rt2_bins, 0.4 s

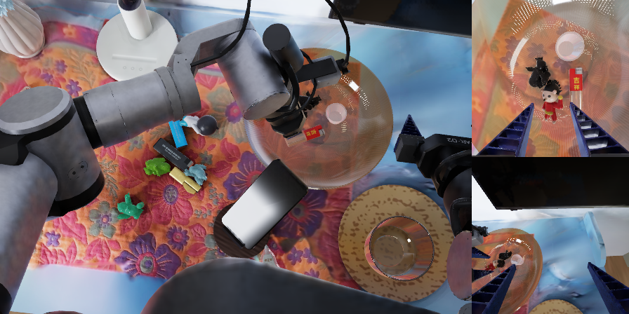R 434 -219 227, 80 12 -59, 14 -99 -2, 103. L 462 -2 45, 21 -31 -93, -82 -57 0, 53. Camera 141 16 878, 25 7 -97, 26 -97 0

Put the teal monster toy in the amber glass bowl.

0 128 128 128 128 128 128 0 126 130 141 128 128 128 123
